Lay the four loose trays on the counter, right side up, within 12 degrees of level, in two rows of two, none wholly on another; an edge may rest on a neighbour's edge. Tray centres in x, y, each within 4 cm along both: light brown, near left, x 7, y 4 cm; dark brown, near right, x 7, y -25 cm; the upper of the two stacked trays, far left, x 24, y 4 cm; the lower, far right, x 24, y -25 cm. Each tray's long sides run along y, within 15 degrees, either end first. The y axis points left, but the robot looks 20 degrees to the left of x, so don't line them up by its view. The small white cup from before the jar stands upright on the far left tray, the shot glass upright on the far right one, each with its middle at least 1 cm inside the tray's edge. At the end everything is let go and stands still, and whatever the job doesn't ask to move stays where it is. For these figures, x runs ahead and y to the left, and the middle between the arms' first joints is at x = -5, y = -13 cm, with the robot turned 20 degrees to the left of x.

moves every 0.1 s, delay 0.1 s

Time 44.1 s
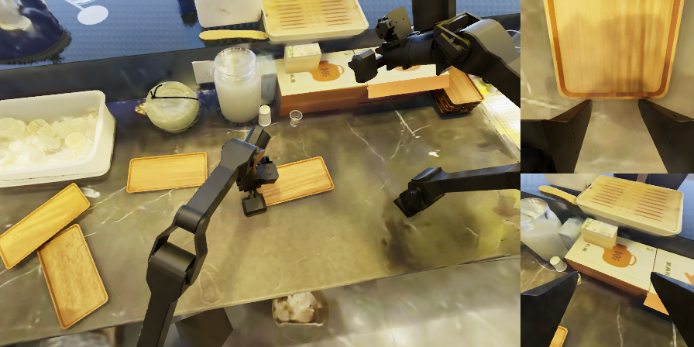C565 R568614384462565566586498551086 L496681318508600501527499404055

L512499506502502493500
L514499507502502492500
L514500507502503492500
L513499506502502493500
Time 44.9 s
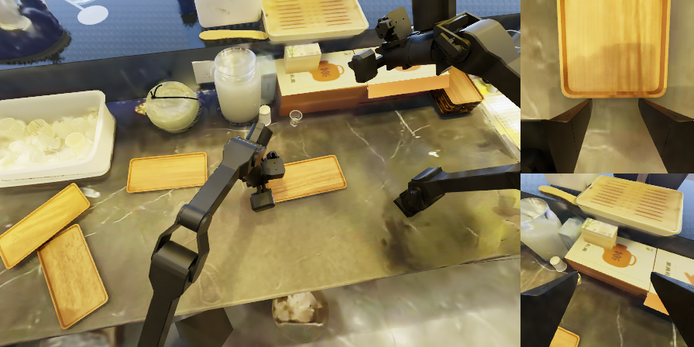C565 R568614384462565566586498551086 L507681322528596505523499403055

L509499505501502494500
L508501504501502496500
L508500504501501496500
L509499504501501496500
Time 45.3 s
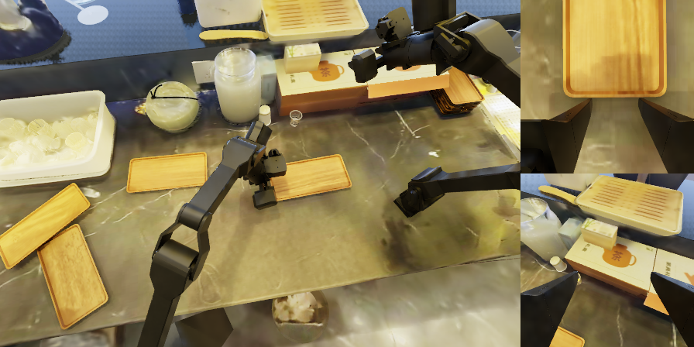C565 R568614384462565566586498551086 L510681324535593506521499402055

L507499503500501497500
L501494501500501498531
L497489499500500499531
L496486498500500500516
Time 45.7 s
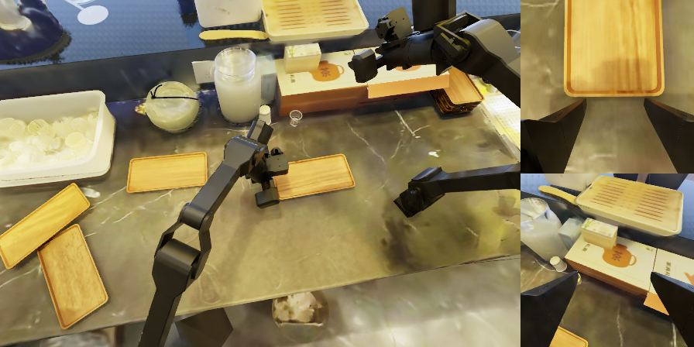C565 R568614384462565566586498551086 L512679325539592506519498402079

L496485498
L497487498
L498493500
hold
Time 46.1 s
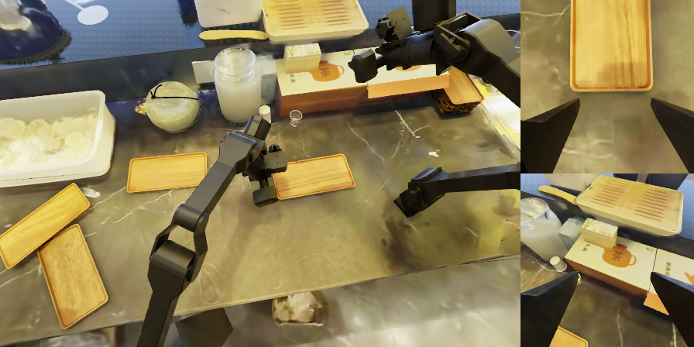C565 R568614384462565566586498551086 L511674324539592506519498402086

hold
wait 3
L496500503500498500500
L485501510501492499500
L469501520502485498500
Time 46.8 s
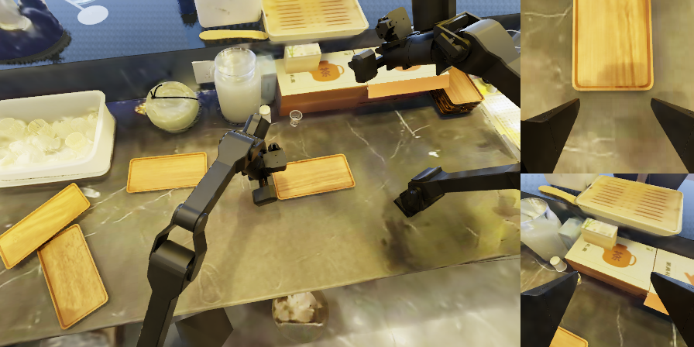C565 R568614384462565566586498551086 L510674324539592506519498402086

L454500527503479497500
L440499530504473497500
L428499529505469496500
L419499525506466495500
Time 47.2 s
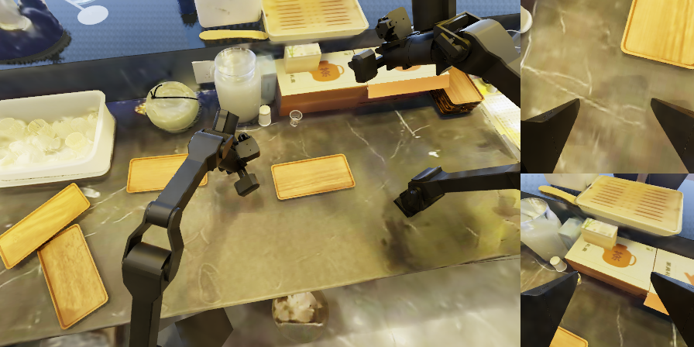C565 R568614384462565566586498551086 L490674336537590523550502414086

L413499518506465494500
L412498511507465493500
L415497503507466493500
L420497495507468493500
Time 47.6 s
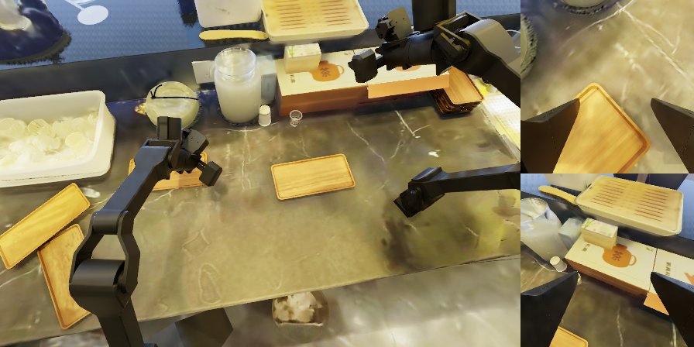C565 R568614384462565566586498551086 L455674342526584547585503448086

L430497490507472494500
L442497488506476495500
L458498489505482496500
L475498493503490497500
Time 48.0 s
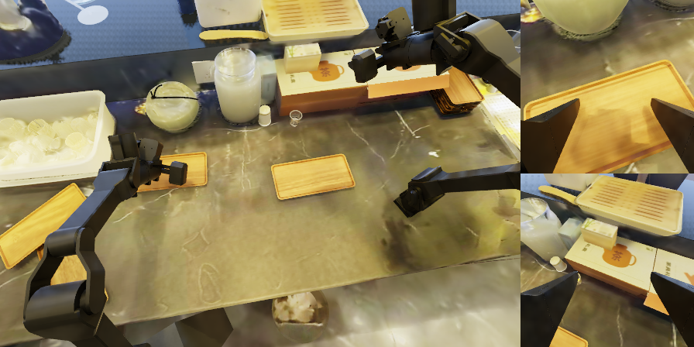C565 R568614384462565566586498551086 L430673339512579561598500480086

L490499497502496499500
hold
hold
hold
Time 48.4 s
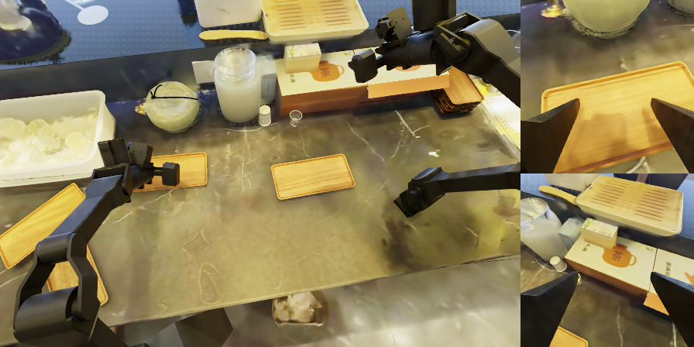C565 R568614384462565566586498551086 L424672338508576564599498489086

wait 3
L500506500
L501512500
L500516499
L500516499
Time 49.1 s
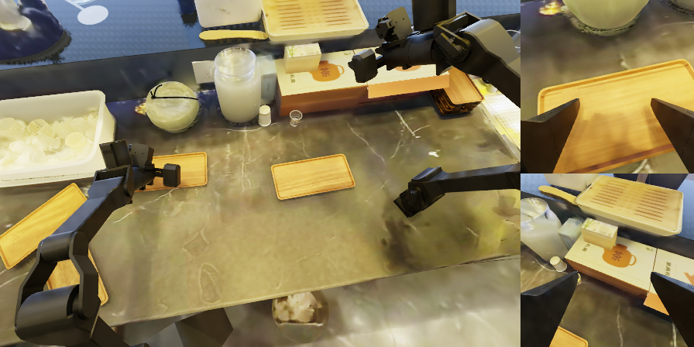C565 R568614384462565566586498551086 L424675337508576564599498489086

L500513500
L504507499
L510504496
L513504495
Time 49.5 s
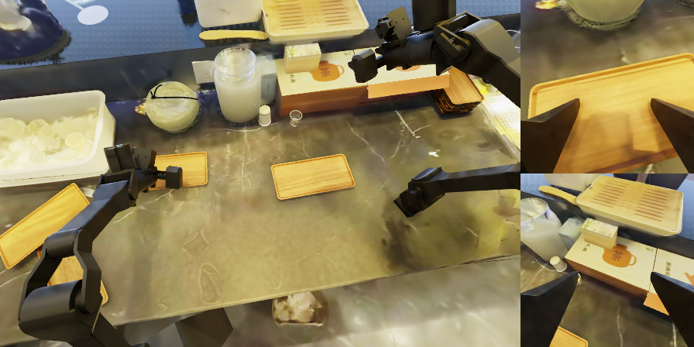C565 R568614384462565566586498551086 L425678337508575565599498490086

L512504495499499500500
L513504494
L513504494
L513505494499499499500
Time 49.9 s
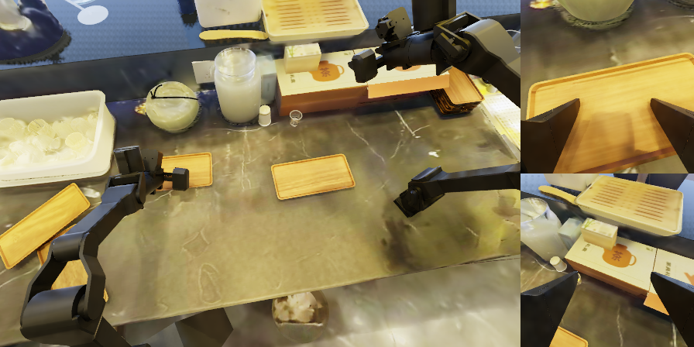C565 R568614384462565566586498551086 L430678336507575566600499491085

L512504494
L512504493
L513505493498499500500
L513504494
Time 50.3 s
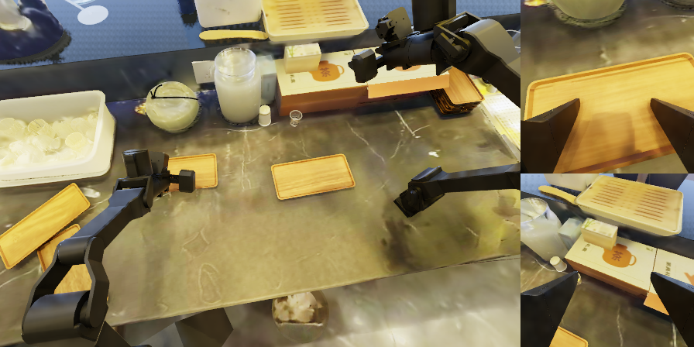C565 R568614384462565566586498551086 L434678335506575566600498492085

L512504495
L513505494499499500500
L512504494
L512504494
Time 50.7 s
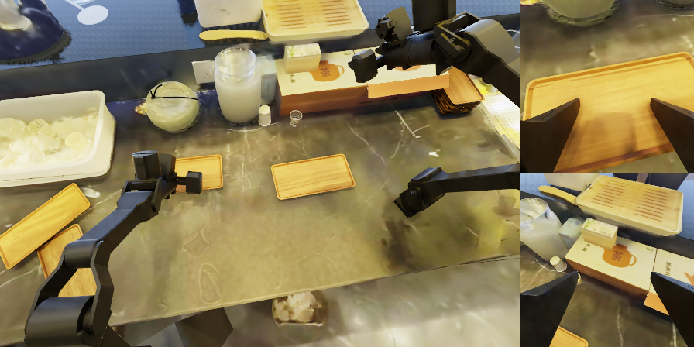C565 R568614384462565566586498551086 L439678333505575566600499494085

L512504493498499499500
L513505493
L513505494
L513504494499499500500
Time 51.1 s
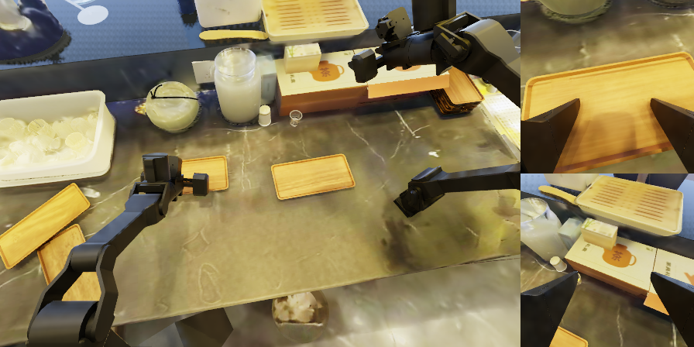C565 R568614384462565566586498551086 L444678331505575566600498495085

L512504494
L512505493
L512504494499499500500
L513504494
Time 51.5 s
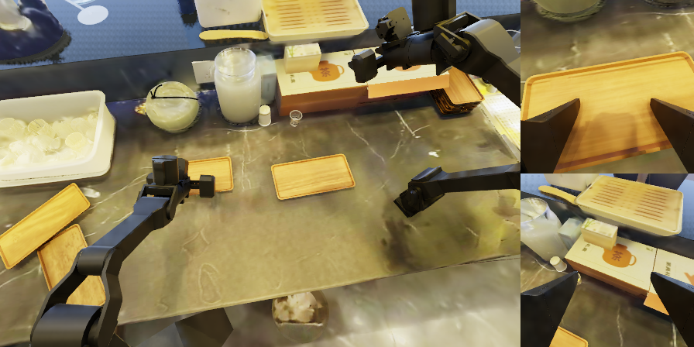C565 R568614384462565566586498551086 L448678330504575566600498496085

L512504493
L512504493499499500500
L513504494
L513504494
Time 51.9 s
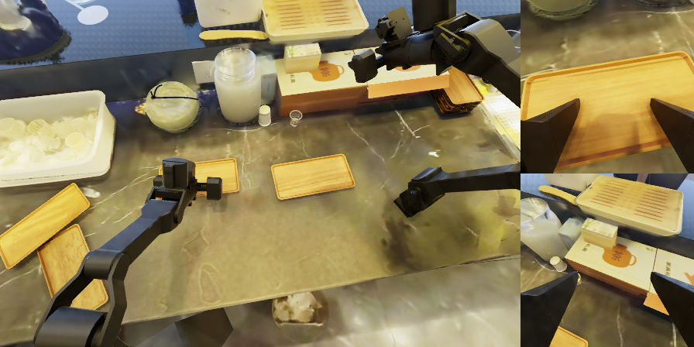C565 R568614384462565566586498551086 L453678328503575566600498498085

L511505494498499500500
L512504493
L512504493499499500500
L512505493
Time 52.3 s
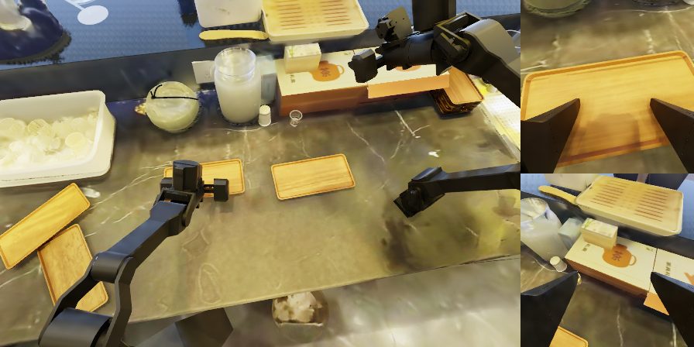C565 R568614384462565566586498551086 L458678326502575566600498499085

L512504494499499500500
L512504494
L513504494498499500500
L512505493
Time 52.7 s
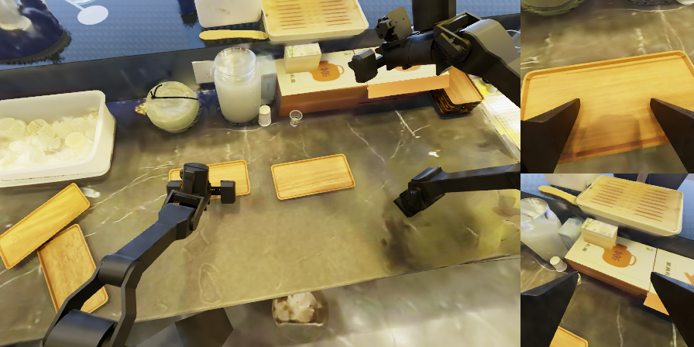C565 R568614384462565566586498551086 L462678325501575566600498501085

L512504494
L512504494499499500500
L513504493
L512504493
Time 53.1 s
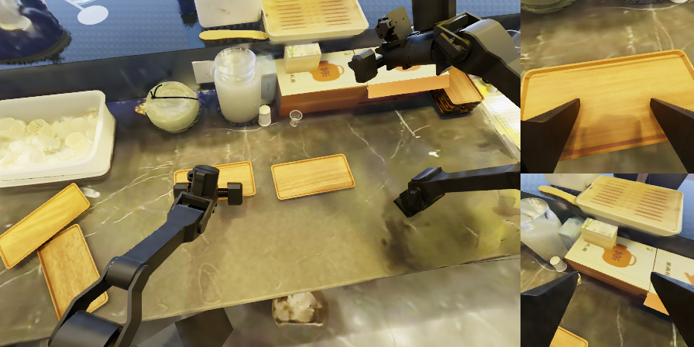C565 R568614384462565566586498551086 L467678323500575566600498502085

L511504494498499500500
L512504494
L511503494
L508504495
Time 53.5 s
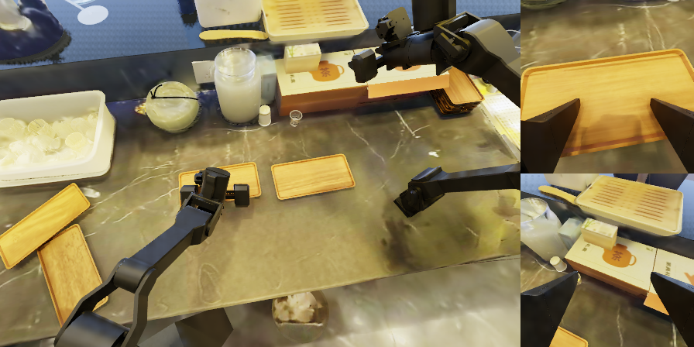C565 R568614384462565566586498551086 L472678321499575566600498503085

L506504496
L507503496
L508504495
L505498496
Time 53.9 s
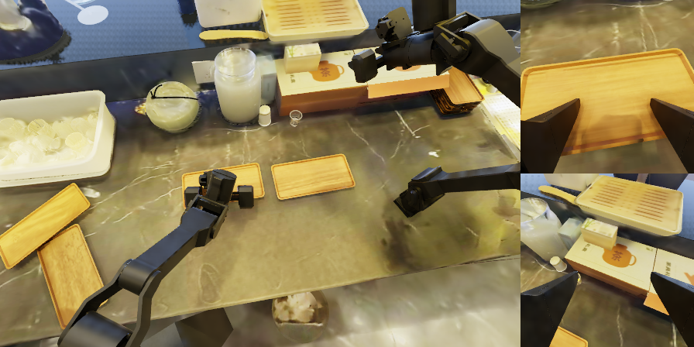C565 R568614384462565566586498551086 L474678320499575566600498503085

L501492497
L500487499
L500485500
L501484500
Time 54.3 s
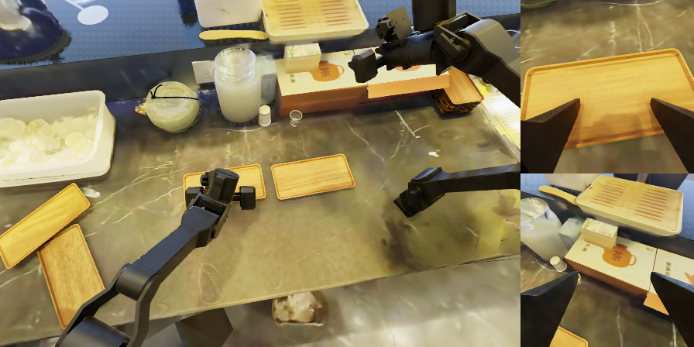C565 R568614384462565566586498551086 L475675319499577564600499503085

L501491500
L500496501
hold
hold
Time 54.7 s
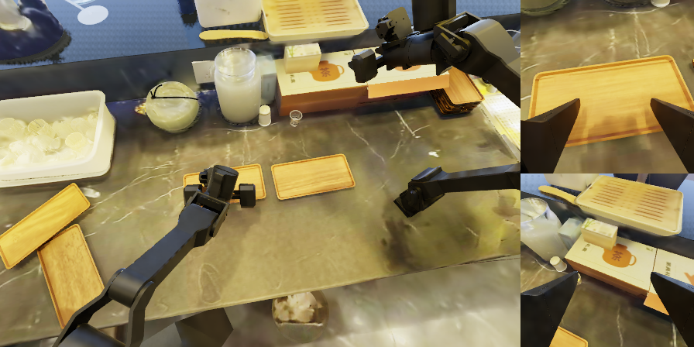C565 R568614384462565566586498551086 L475672319499577564600499503085

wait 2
L499501500
L495500501500501501500
L488501502499501503500
L480501503498502506500
L474501503496502507500
L468501504495502508500
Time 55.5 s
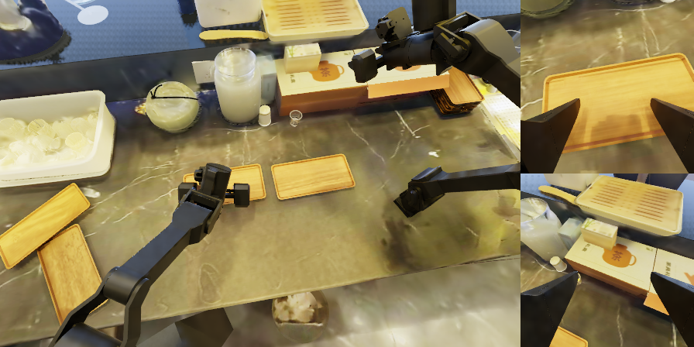C565 R568614384462565566586498551086 L471672320497578563600502501085

L463502503495503509500
L459503501494504510500
L454503500492505511500
L450502498491505511500
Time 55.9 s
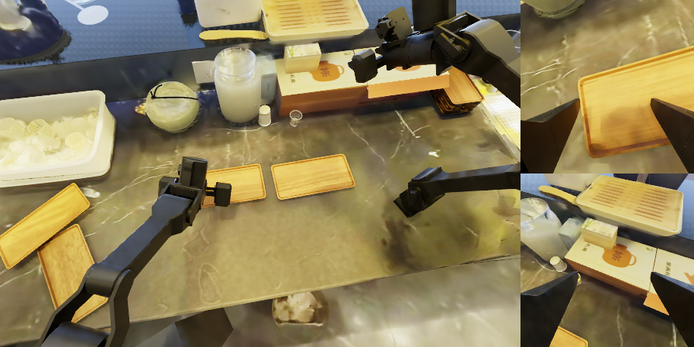C565 R568614384462565566586498551086 L457673321491581558599514496085

L447502495491506511500
L445501492490506511500
L442501488489507510500
L441501484488507509500
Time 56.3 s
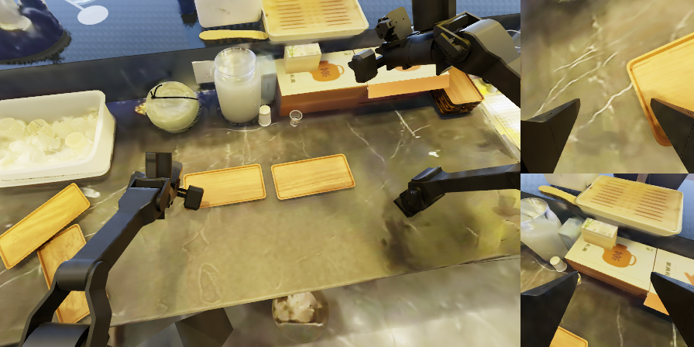C565 R568614384462565566586498551086 L434674319482587546594528483085

L441501479487508508500
L442500476486509507500
L444500472486509506500
L445500469487509505500
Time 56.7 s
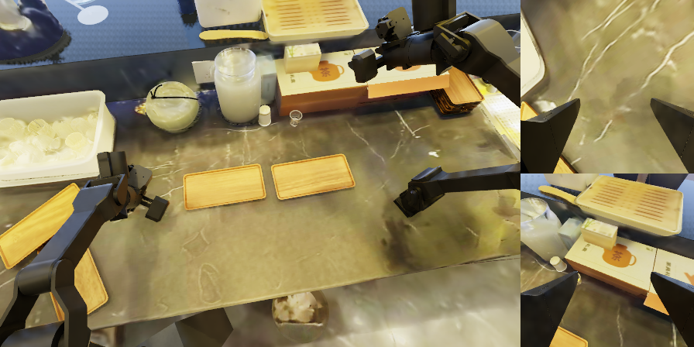C565 R568614384462565566586498551086 L410674310478592532589533467085

L447500465487509503500
L451498463487510501500
L454498460488510500500
L457497458489510499500
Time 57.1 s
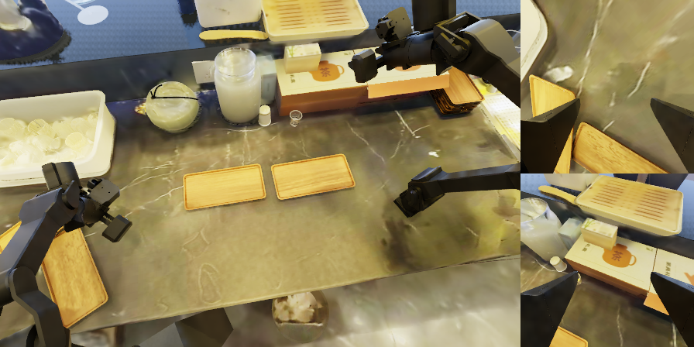C565 R568614384462565566586498551086 L392673298479596520583529452085

L462497457489510498500
L466496457490510497500
L470496457492510497500
L474497457493509496500
